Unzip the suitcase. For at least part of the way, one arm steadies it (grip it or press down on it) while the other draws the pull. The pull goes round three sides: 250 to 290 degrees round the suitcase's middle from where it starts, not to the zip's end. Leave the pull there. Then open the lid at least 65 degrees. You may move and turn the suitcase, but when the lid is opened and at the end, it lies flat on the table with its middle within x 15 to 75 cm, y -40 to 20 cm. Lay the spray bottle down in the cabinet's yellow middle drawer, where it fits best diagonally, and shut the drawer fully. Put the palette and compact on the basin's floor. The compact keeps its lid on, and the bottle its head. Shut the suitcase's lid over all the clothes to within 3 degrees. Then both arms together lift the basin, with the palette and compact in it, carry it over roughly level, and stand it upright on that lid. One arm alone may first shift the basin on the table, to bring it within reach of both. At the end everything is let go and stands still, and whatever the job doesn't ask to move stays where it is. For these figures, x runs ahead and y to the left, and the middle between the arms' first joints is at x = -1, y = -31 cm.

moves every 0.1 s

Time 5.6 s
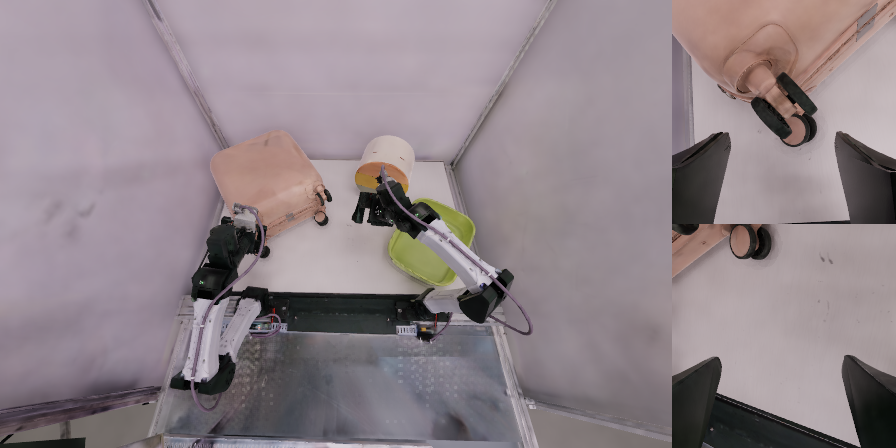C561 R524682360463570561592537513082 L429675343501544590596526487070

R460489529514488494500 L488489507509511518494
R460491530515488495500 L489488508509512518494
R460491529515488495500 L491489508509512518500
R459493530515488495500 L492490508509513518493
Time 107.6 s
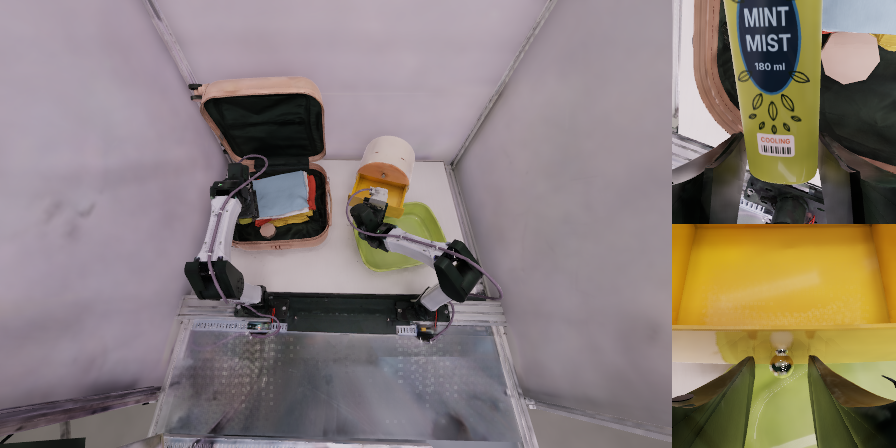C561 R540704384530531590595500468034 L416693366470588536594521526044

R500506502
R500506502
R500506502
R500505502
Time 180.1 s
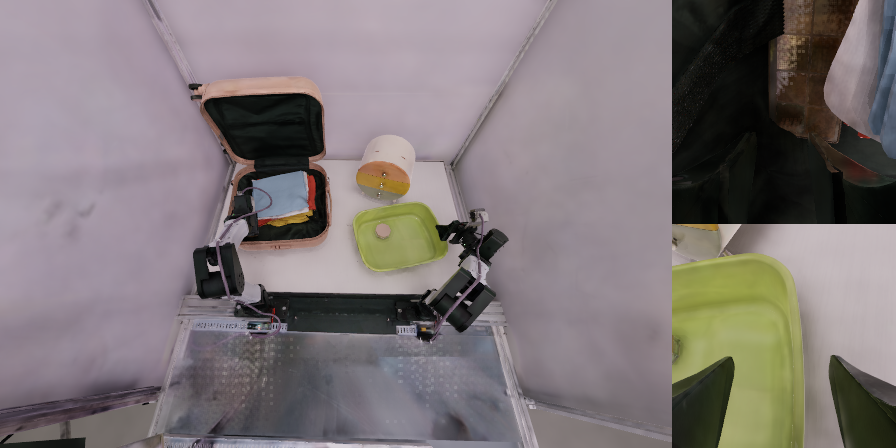C561 R609709367477525594596522518064 L406729371466583545594525524033

L516493498502492480535
L516494498502492480535
L515493499502492481525
L512493501502494485500
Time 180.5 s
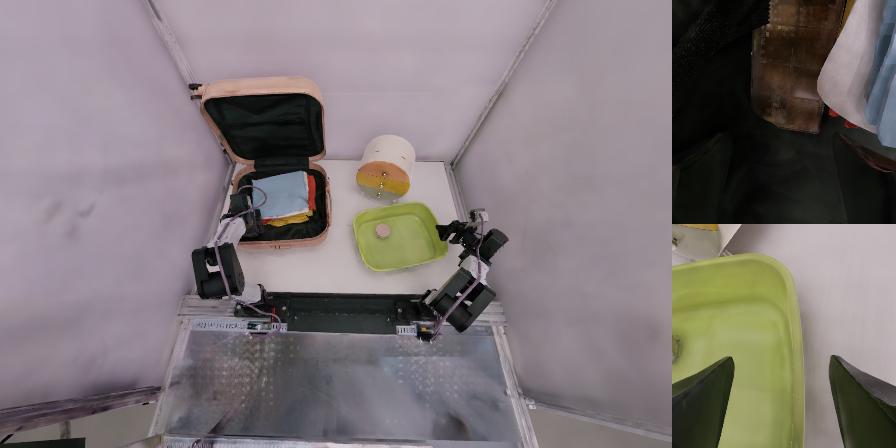C561 R609709367477525594596522518064 L408729370475586544594512531067

L509493501501496489500
L507494500501497493500
L505494500501498494500
L504494500501498495500
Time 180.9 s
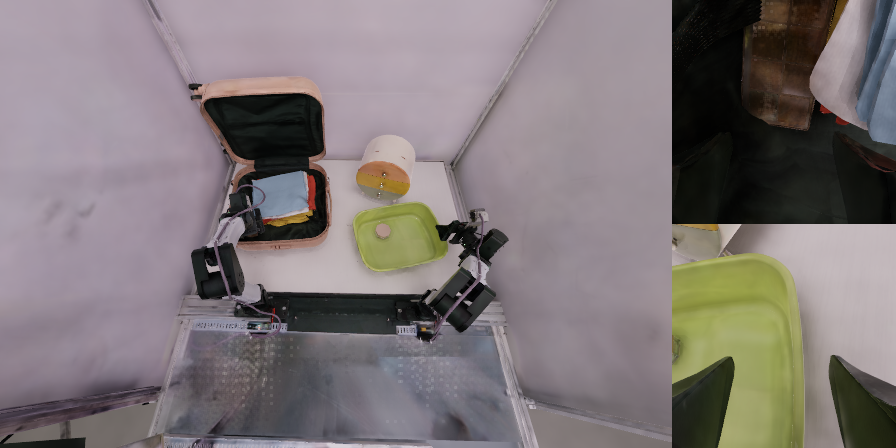C561 R609709367477525594596522518064 L410729370477587544594508532067

L504494500501498495500
L503494500501498496500
L503494500501498496500
L503494500501499496500
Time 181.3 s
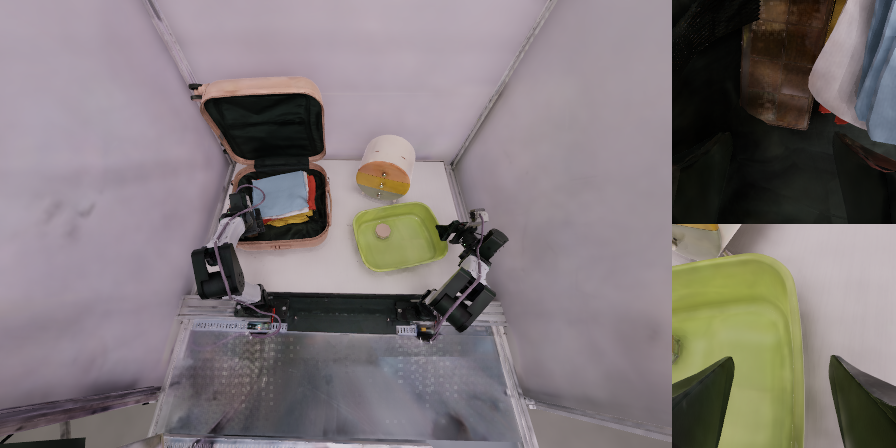C561 R609709367477525594596522518064 L410729370478587543594508533067

L503494500501499496500
L503494500501499496500
L503494500501499496500
L503494500500499496500
L502494500501499497500
L501494501
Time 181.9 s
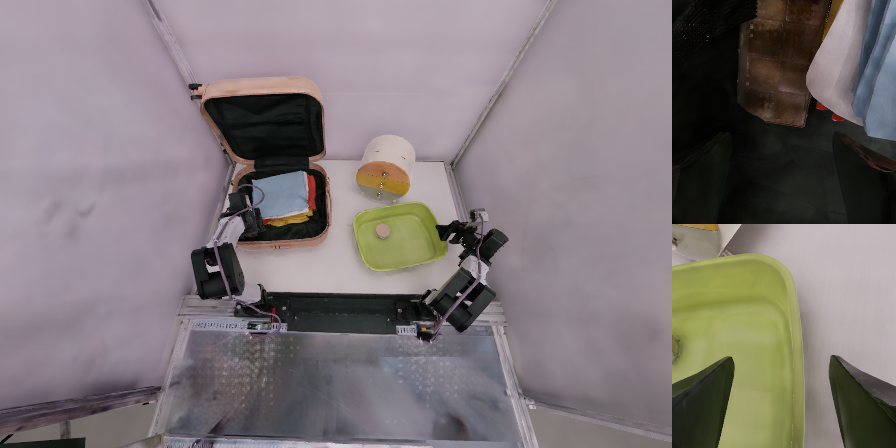C561 R609709367477525594596522518064 L410729370479588543594506533067

L501496501
L501496500
L501496500
L500496500
L500496500
L500496500
L500496500
L501496500
L501496501
L501496501
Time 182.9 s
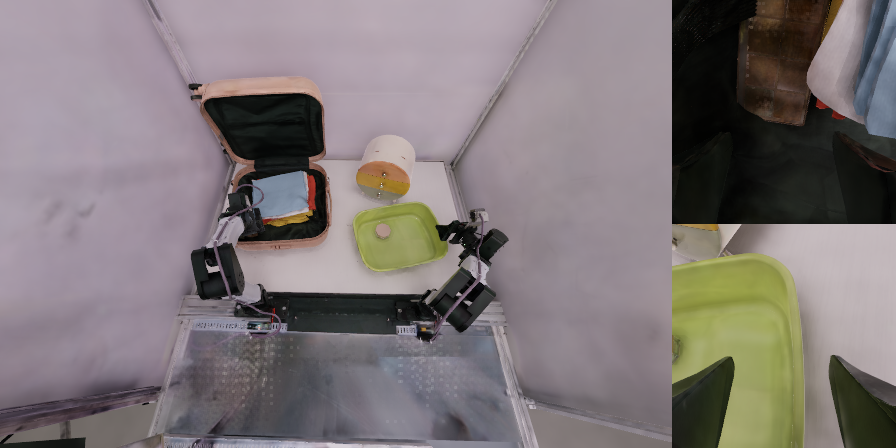C561 R609709367477525594596522518064 L410729370480588543594505533067

L500496501
L500496501
L495498503503507500500
L489499505505514501500
L490499506505513502500
L495500506504511502500
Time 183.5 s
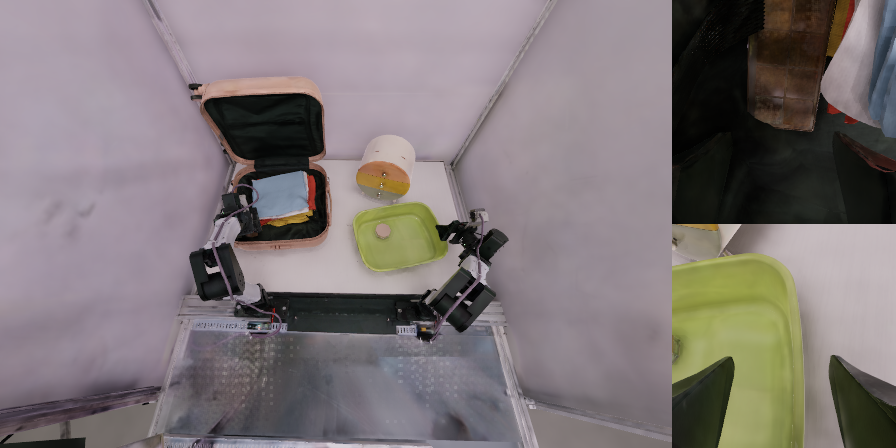C561 R609709367477525594596522518064 L408728371484587547596503528067

L500508502502508502500
L501515499501505501500
L501520498501504500500
L501522498
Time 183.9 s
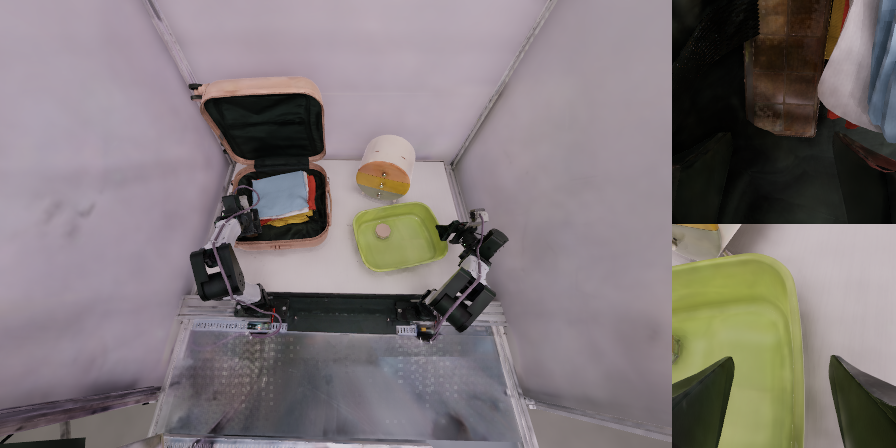C561 R609709367477525594596522518064 L408730371485586549597503524067

L500518498
L499519497
L500519496498501500500
L500520495497501500500
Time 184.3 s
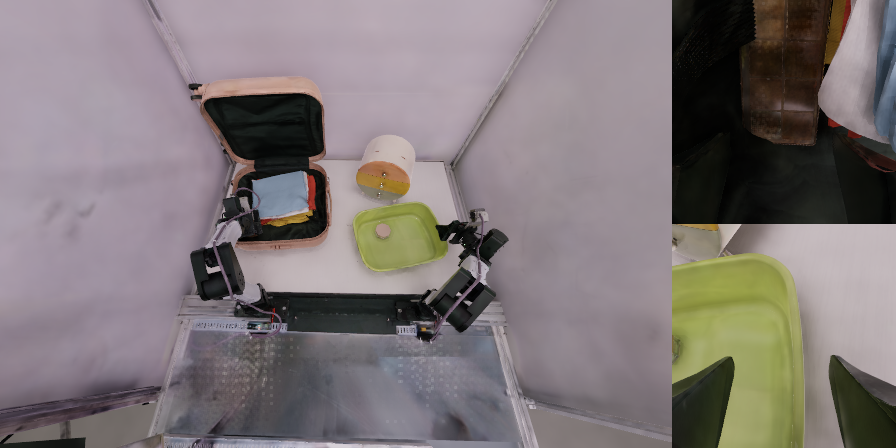C561 R609709367477525594596522518064 L408732372486585551597502524067

L500521494496501499500
L500521493496501499500
L501521492496501499500
L501519492497501499500
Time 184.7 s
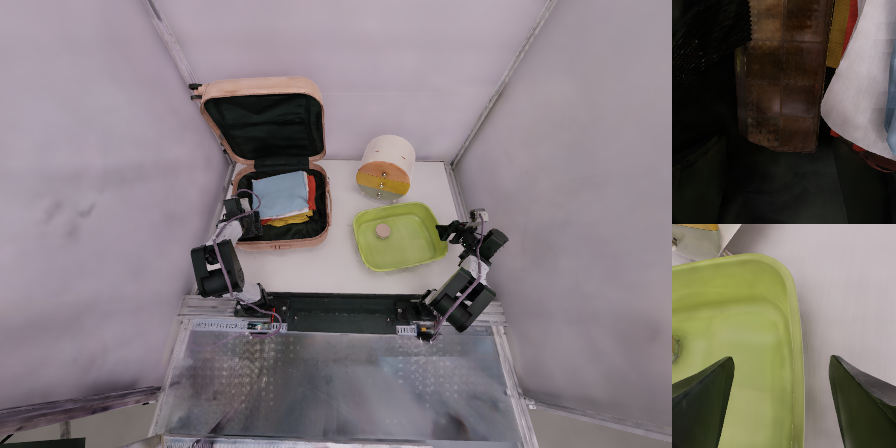C561 R609709367477525594596522518064 L408734372487585550597501523067

L501517492497501500500
L500515492497501500500
L500514492496501500500
L500515491496501500500
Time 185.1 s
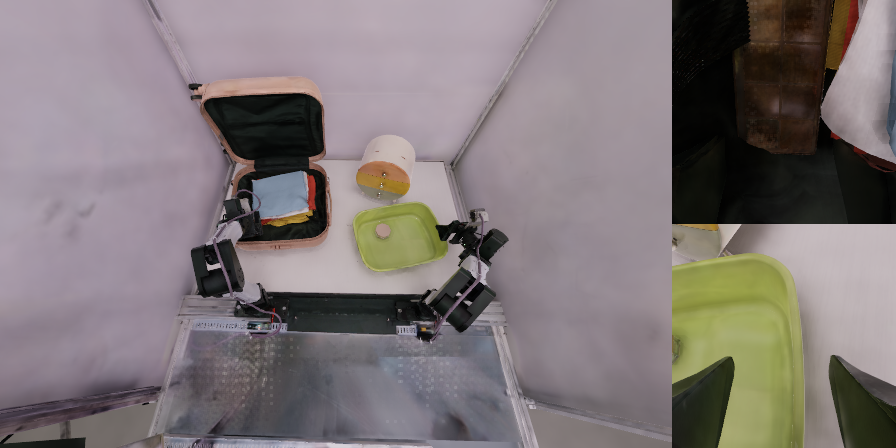C561 R609709367477525594596522518064 L408735372487585551597501523067

L500515491496501500500
L500515491496501500500
L500514491496501500500
L500515491496501500500
L500514491496501500500
L501514491495501501500
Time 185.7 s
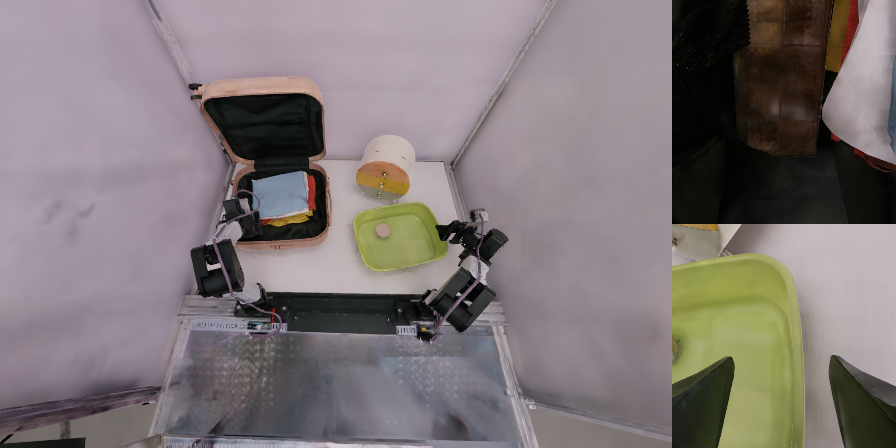C561 R609709367477525594596522518064 L408735372488585552597500523067

L501514490495501501500
L501514490495501501500
L501514490495501501472
L501514490495501501472
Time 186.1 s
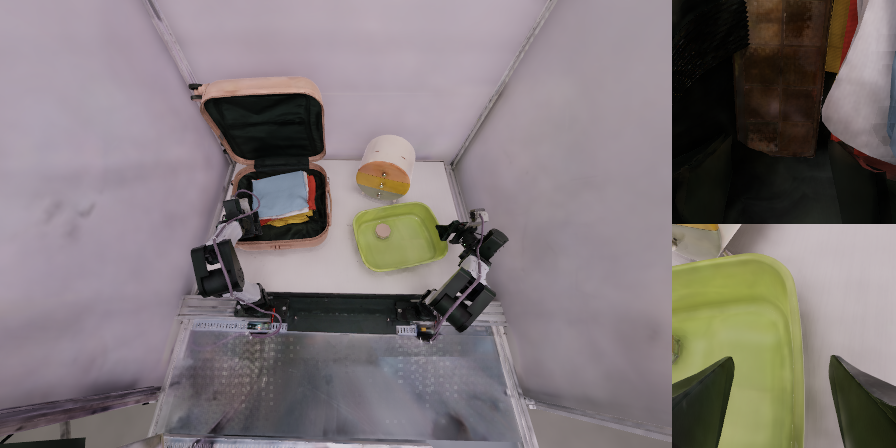C561 R609709367477525594596522518064 L408735373487584552597500523057

L501514490495501501480
L504514489494501499487
L504514489494501499487
L504514489494501499487
L504514489494501499490
L504514489494501499490
L504514489494501499490
L504514489494501499490
L504514489494501499490
L504514489494501499490
L504514489494501499490
L504514489494501499490
L503509491494502501490
L501505492494503502490
L499500493493503504490
L497495494493504506490
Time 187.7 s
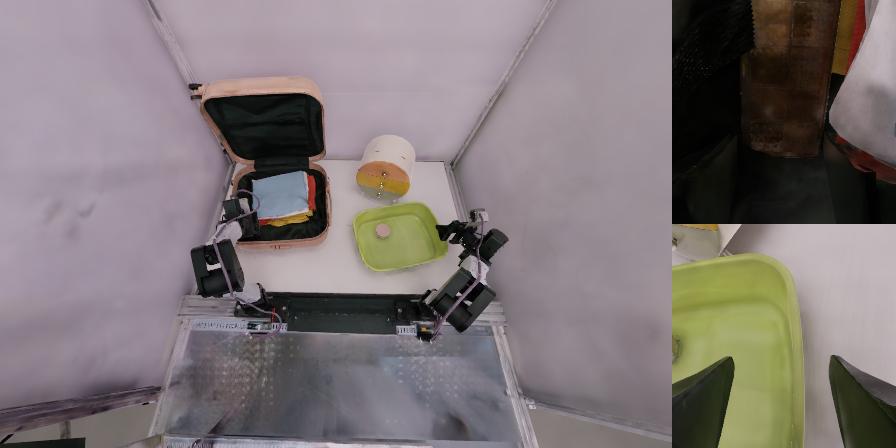C561 R609709367477525594596522518064 L407734372486585551597502523054

L495490495492504509490
L493485498494504511490
L494478501495505511490
L495473502496505511490
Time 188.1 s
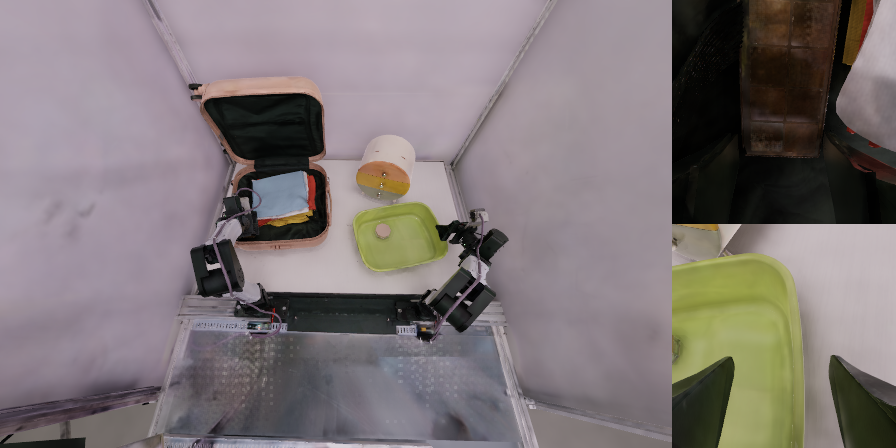C561 R609709367477525594596522518064 L405732371481586547597510520054

L496466502497504508490
L497460503499503506490
L500452503501502504490
L503445504504502502490
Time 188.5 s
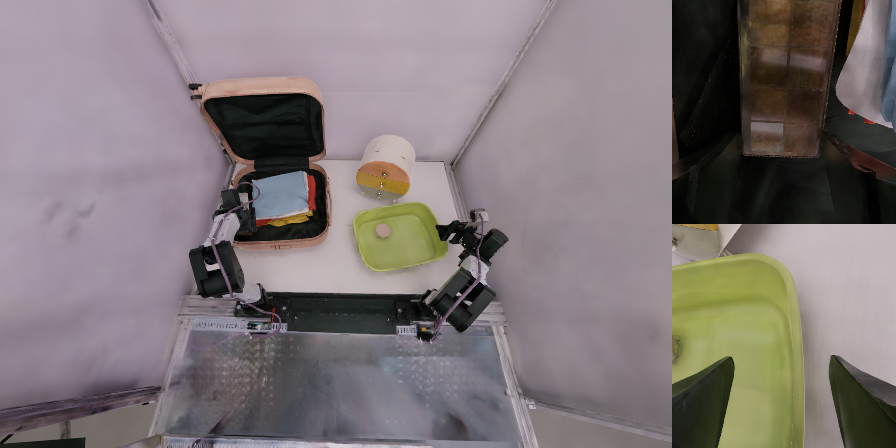C561 R609709367477525594596522518064 L404724372479587544597515518054

L507438503505503499490
L510433502506504497490
L512429500505504493490
L513427497505505490490
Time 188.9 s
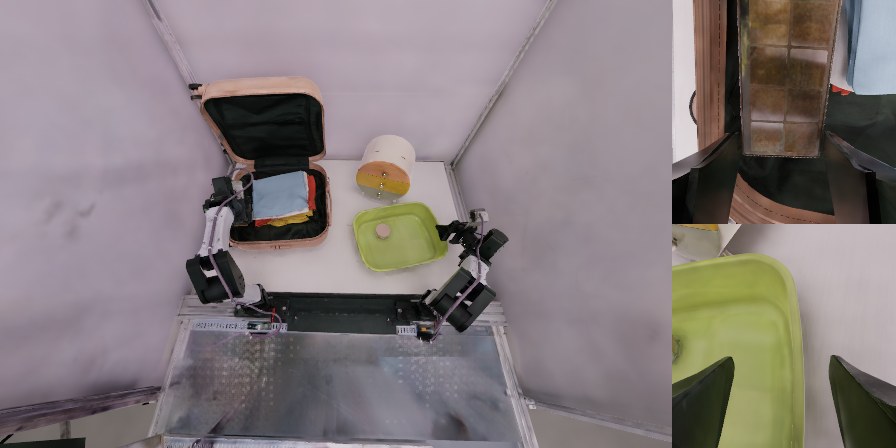C561 R609709367477525594596522518064 L405706374481585549598512517054

L512447495504504491490
L509469492502503494490
L509489490500503496490
L508493493500503497490
